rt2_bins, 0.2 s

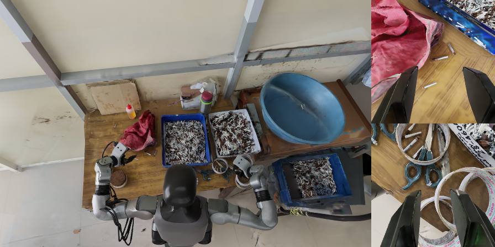R 214 -269 100, 32 35 -88, 79 -61 4, 27. L 259 269 136, 60 -53 -60, -65 -76 2, 47. Camera -121 1 1166, 48 1 -88, 5 -100 2

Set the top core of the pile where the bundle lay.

0 128 128 128 128 128 128 173 126 140 129 127 126 136 108
